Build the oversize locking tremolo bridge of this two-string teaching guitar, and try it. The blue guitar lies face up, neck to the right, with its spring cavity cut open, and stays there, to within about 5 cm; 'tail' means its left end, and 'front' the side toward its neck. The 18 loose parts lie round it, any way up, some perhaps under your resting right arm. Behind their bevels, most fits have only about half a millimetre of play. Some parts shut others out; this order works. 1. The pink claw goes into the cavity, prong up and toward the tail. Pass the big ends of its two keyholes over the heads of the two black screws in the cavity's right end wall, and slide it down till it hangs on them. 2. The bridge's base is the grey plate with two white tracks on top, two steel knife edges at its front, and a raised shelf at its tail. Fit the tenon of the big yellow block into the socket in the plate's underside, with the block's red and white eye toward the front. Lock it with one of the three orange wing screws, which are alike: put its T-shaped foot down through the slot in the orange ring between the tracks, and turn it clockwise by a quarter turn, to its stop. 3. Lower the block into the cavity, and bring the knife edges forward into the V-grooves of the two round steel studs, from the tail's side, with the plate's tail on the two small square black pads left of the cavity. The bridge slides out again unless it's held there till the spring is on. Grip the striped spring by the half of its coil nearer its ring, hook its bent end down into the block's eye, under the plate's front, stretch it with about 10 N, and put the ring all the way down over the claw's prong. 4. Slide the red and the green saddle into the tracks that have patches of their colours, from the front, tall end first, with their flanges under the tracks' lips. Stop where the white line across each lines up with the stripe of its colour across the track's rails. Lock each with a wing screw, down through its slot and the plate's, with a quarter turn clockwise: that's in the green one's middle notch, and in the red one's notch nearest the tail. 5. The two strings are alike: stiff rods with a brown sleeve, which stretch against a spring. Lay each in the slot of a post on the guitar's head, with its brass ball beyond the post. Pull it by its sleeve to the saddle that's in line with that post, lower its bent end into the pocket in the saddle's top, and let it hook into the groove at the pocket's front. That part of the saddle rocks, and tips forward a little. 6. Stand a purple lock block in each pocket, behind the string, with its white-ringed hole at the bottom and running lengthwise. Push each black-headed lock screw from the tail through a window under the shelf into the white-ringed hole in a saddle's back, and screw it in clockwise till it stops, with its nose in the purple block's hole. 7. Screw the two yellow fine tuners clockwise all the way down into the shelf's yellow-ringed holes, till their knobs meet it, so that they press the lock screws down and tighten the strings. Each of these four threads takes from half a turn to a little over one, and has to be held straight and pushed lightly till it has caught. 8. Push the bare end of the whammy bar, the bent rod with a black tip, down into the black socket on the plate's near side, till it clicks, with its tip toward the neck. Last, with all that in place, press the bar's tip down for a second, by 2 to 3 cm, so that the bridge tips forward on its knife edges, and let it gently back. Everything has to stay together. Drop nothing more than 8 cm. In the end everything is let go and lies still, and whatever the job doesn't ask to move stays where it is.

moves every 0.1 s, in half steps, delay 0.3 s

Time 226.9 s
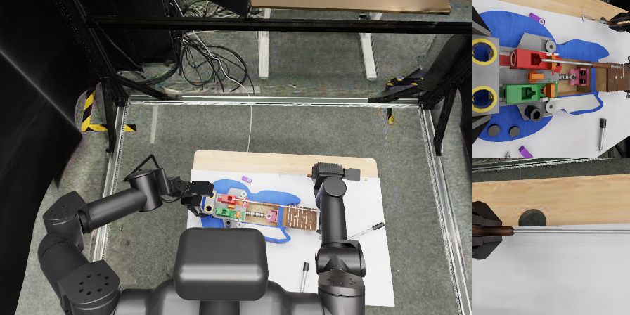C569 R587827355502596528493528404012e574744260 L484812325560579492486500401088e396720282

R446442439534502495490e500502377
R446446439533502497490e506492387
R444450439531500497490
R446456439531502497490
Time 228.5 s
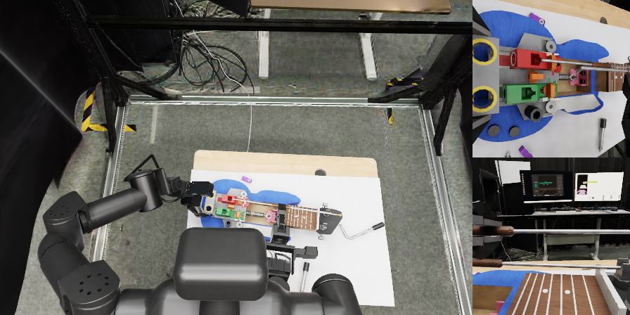C569 R545799315514520597496598480012e561741197 L484812325560579492486500401088e396720282

R495534497e510514529
R500518502e517510524
R497502505
hold
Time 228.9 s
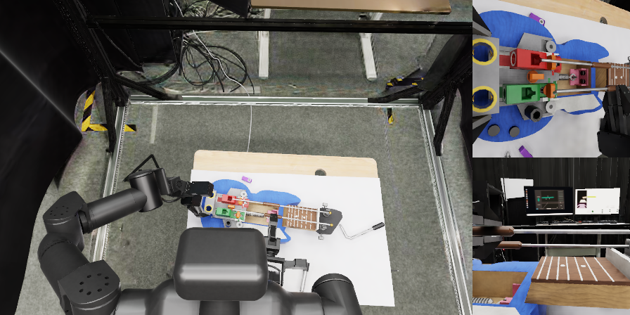C569 R541804311514514598497599487012e559742199 L484812325560579492486500401088e396720282

hold
hold
R502508498500498502490
R505518495498498508490
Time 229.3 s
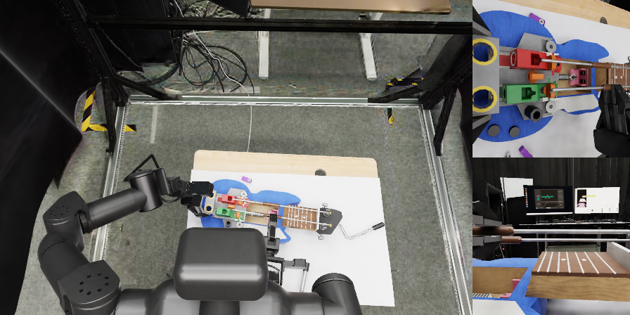C569 R541805311514513598497599487012e561743202 L484812325560579492486500401088e396720282

R497516495499498506490
R488510499e515506517
R477504503e514510521
R474498507
R476498505
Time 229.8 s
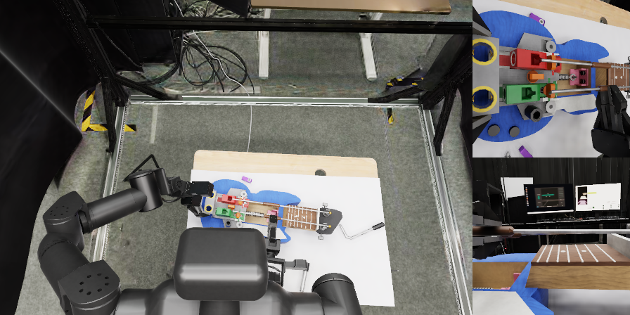C569 R540808310513515598494599486012e561744203 L484812325560579492486500401088e396720282

R483498503
R483496503e509504514
R481496504e510506519
R474496505
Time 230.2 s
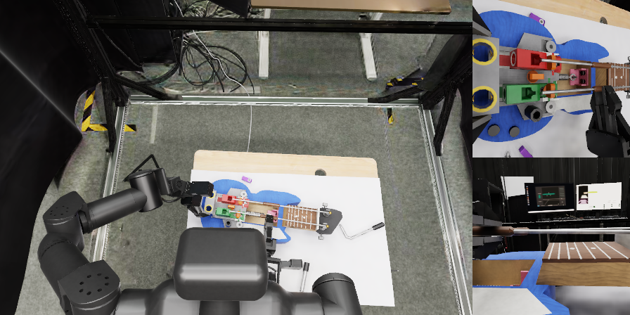C569 R537808311513515598495599486012e562745206 L484812325560579492486500401088e396720282

R474496505
R479496504
R485496503e506504510
R487496501e510502508
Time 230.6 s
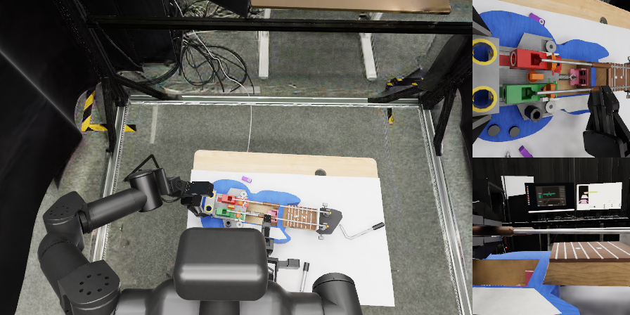C569 R535808311513515598495599486012e563746208 L484812325560579492486500401088e396720282

R489496502
R489496502
R489496502
R489496502
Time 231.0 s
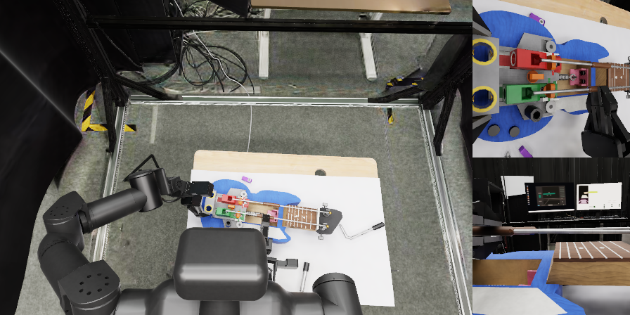C569 R534809311513515598495599486012e563746209 L484812325560579492486500401088e396720282

R489496502
R489496502
R485496503500496502490
R483498504
R483502504
R483506503498498498490
R489506502e508506518
R496502499e517504518
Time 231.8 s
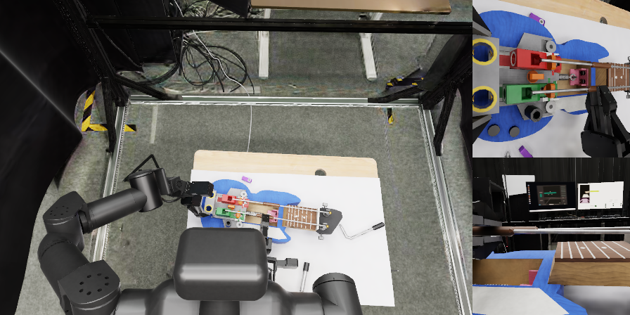C569 R534809312513515598496599485012e564747210 L484812325560579492486500401088e396720282

R500500500
R500498500
R500498500
hold
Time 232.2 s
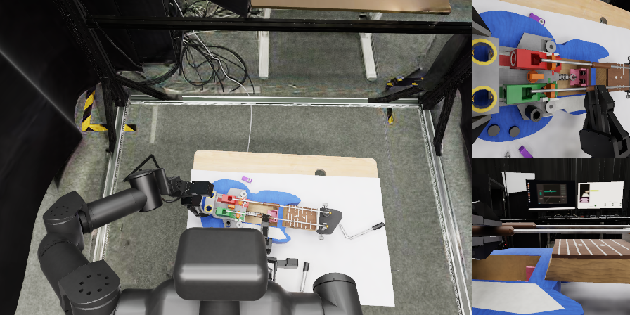C569 R535810311513516598497599484012e565747212 L484812325560579492486500401088e396720282

R496498501
R494498501
R494498501
R496498501
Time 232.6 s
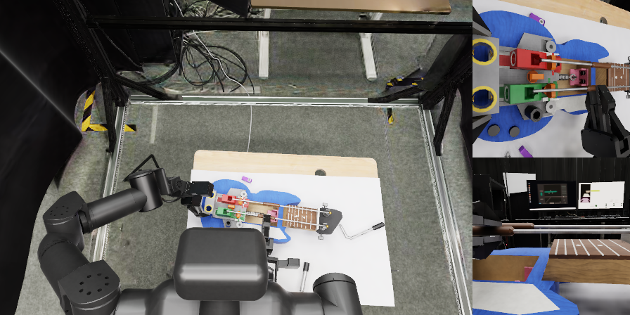C569 R535810311512516598497599484012e566747212 L484812325560579492486500401088e396720282

R496498501
R494498501
R494498501
R496498501
R496498501
R494498501
R494498501
R496498501
R496498501
R494498501
R494498501
R496498501
R496498501
R494498501
R494498501
R496498501
R496498501
R494498501
R494498501
R496498501
R496498501500498500514
R494498501500498500508
R496498501502500500505
R498500500
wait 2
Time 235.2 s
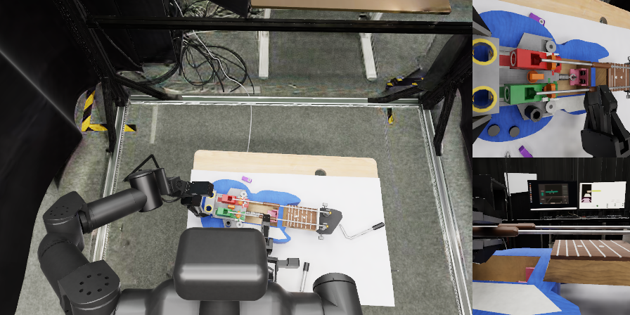C569 R535810311512515598498599485020e566747212 L484812325560579492486500401088e396720282

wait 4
R498498481
R496494462
R497484446497490495500
R500476441496480491500
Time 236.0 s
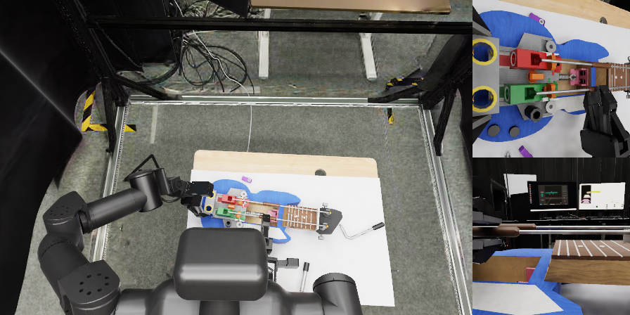C569 R535810311512515598497599485020e566747211 L484812325560579492486500401088e396720282

R511458470495458474500
R515442499498436463500
R520438510511432457500
R513444507521434458500
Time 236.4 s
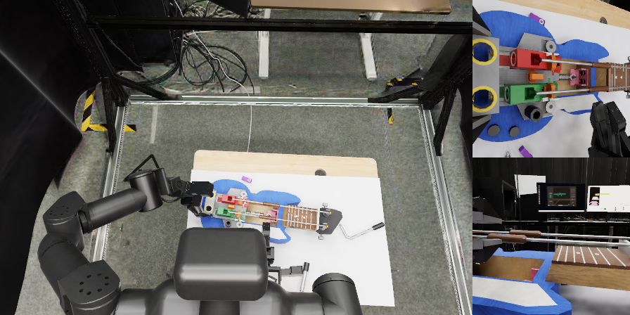C569 R534805303501516599505599484020e575742207 L484812325560579492486500401088e396720282

R501462494530442453500
R499474487537448451500
R483502466538458449530
R475520454540466445530e489508496
